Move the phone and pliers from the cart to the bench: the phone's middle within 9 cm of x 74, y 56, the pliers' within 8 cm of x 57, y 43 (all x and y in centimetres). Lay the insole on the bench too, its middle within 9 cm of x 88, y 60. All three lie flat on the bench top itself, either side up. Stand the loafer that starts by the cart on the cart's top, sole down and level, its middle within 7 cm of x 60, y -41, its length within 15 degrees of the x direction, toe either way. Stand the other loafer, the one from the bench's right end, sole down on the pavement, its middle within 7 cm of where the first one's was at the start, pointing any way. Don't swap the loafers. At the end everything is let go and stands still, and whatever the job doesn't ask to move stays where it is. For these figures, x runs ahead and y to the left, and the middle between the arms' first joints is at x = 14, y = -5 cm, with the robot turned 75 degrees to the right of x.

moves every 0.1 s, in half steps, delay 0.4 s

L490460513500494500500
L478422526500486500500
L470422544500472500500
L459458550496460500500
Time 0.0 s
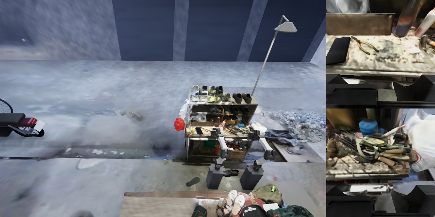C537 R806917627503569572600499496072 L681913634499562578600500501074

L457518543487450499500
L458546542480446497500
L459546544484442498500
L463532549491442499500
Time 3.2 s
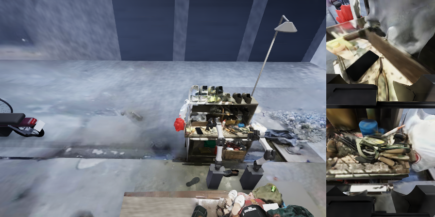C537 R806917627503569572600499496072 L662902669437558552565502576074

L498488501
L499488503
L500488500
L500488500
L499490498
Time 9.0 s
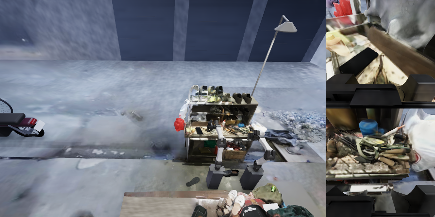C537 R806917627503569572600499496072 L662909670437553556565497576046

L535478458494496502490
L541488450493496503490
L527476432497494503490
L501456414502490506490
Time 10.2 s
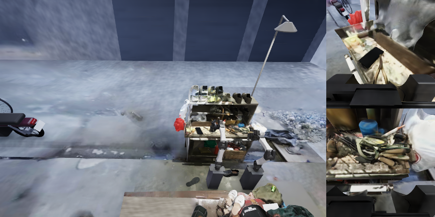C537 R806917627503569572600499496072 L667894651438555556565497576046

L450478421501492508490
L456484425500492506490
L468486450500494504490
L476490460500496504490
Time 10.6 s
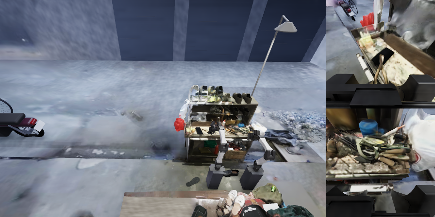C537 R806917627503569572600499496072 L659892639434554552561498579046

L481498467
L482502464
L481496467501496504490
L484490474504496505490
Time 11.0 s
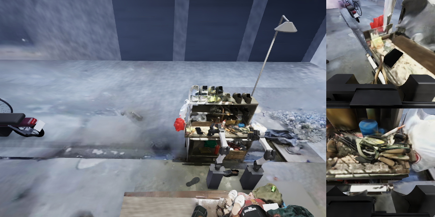C537 R806917627503569572600499496072 L652890628431553550558499581046

L486490480504496505490
L485490484503496503490
L486492486503496503490
L485492484503494503490
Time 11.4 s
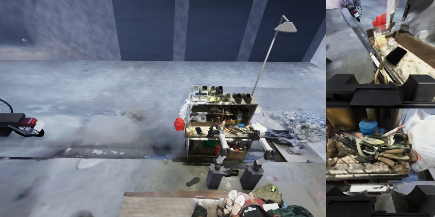C537 R806917627503569572600499496072 L651891622431554548558501581046

L486494486501496504490
L488492492503496503490
L490492495
L493492498
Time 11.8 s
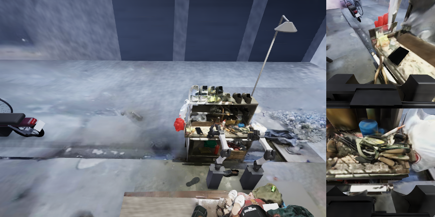C537 R806917627503569572600499496072 L650891619431554548557501582046

L491492499
L491492499
L493492498
L494492500
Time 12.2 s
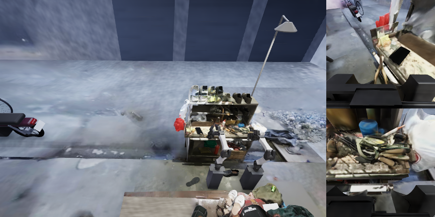C537 R806917627503569572600499496072 L649891618431554548557501582046

L496494501
L494494502
L496496501
L496496501
hold
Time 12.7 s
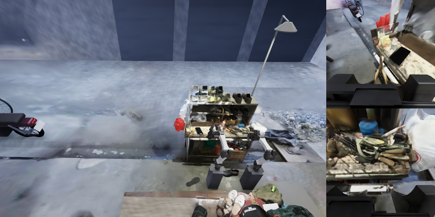C537 R806917627503569572600499496072 L649891618430554548557501582046

hold
hold
hold
hold
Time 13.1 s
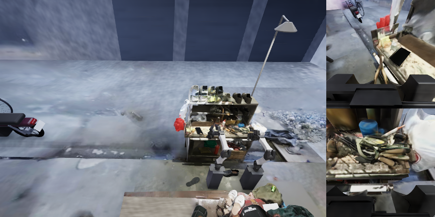C537 R806917627503569572600499496072 L648890618430553548556500583046

L498502501
L491506504500498500490
L477514507500494500490
L461524511497488499490
L445534513497486497490
L430542519497484497490
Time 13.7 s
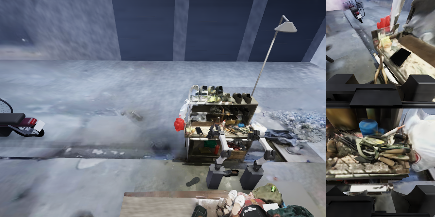C537 R806917627503569572600499496072 L648890618429552547556500583046

L415556520496482495490
L405566520497480493490
L389572513499480492490
L376576501502478493490
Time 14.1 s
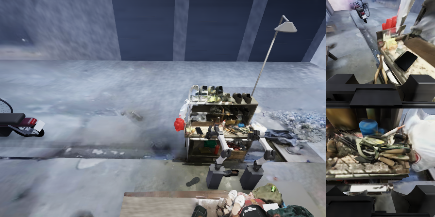C537 R806917627503569572600499496072 L640892617425551541548500588046

L363580485503476492490
L354584467504474494490
L349588447507474495490
L346594425507472495490
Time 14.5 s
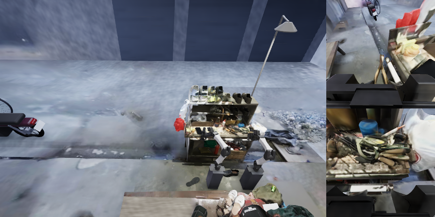C537 R806917627503569572600499496072 L622902616420554526532502595046

L350598402507472497490
L356598378508472499490
L369600356507472502490
L385600337508472503490
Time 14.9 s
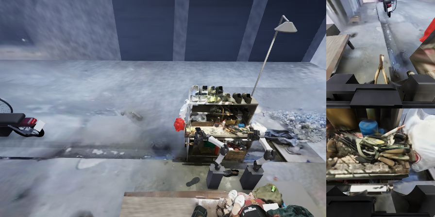C537 R806917627503569572600499496072 L597915604418556507510503599046

L403598321508472505490
L425598308507474506490
L448594299505474509490
L475590297504474509490
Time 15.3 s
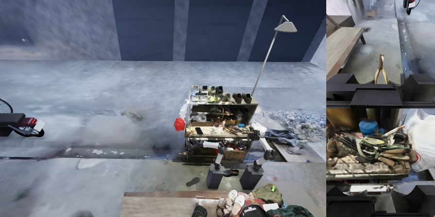C537 R806917627503569572600499496072 L575932577420559486484502599046

L497584299504476509490
L520578308502476512490
L538572316501478513490
L556568330501480513490
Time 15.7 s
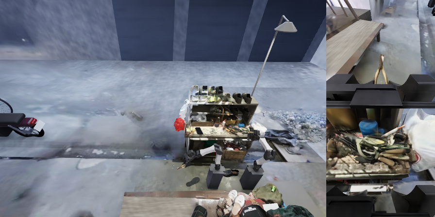C537 R806917627503569572600499496072 L566949539427559467460502592046

L567562347498482511490
L576556365498484511490
L579548383496486512490
L577542401495488510490
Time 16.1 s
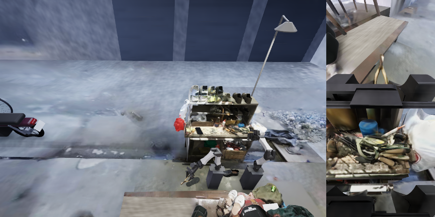C537 R806917627503569572600499496072 L574963503436559451440501580046

L573536418495490510490
L565530436495494510490
L556524450495496510490
L542520464497500508490
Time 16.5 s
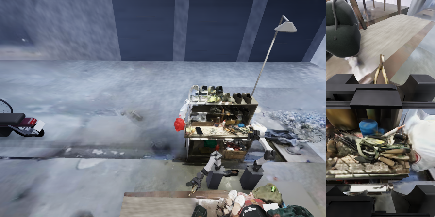C537 R806917627503569572600499496072 L592973478445557439426501567046

L525516477498502507490
L509510490498506507490
L494508502500510506490
L488508509501510504490
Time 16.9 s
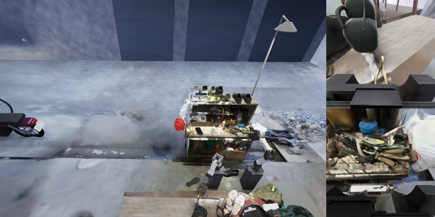C537 R806917627503569572600499496072 L606978465452555431418501558046

L485510512503510503490
L488512513503510503490
L488512513503510503490
L488512513503510503490
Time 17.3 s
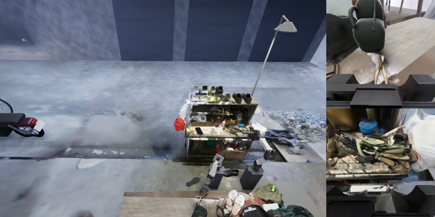C537 R806917627503569572600499496072 L610978461453553429417501556046

L490512513503508503490
L493508509503506501490
L495502504
hold
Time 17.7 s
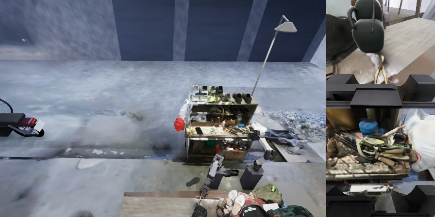C537 R806917627503569572600499496072 L610978461452552430418501557046

hold
hold
hold
L501504497
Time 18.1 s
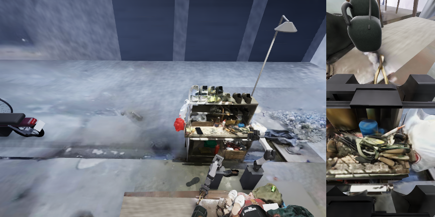C537 R806917627503569572600499496072 L609980463449553432420499559046

L501512497
L499514498
L500516500
L500516500
L501512497
L501514497
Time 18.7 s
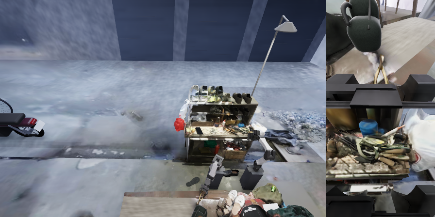C537 R806917627503569572600499496072 L609980463449553432420499560046

L502516499
L500514500
L502516499
L502516499
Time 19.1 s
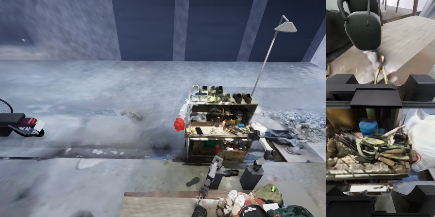C537 R806917627503569572600499496072 L609983463449553432420499560046

L502514499
L501514502
L502514499
L503516501
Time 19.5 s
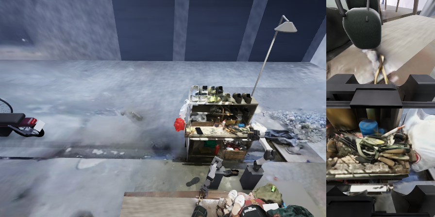C537 R806917627503569572600499496072 L609985463449553432420499560046

L505522502
L507528506
L507530508505498496490
L500500500500500500490
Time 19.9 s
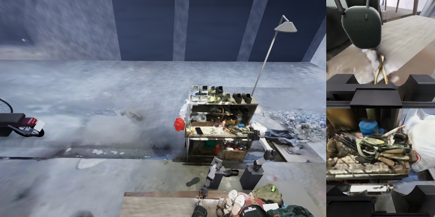C537 R806917627503569572600499496072 L608987462448551431420499560046

L500500500500500500490
hold
hold
L501502502502500499529
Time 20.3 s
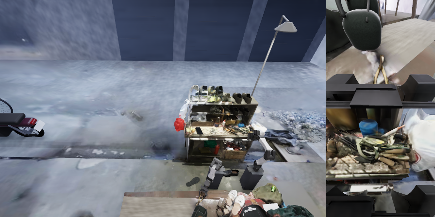C537 R806917627503569572600499496072 L607987461447548430420499560045

L501502502502500499529
L501502502502500499528
L503506503503500497509
L504508505
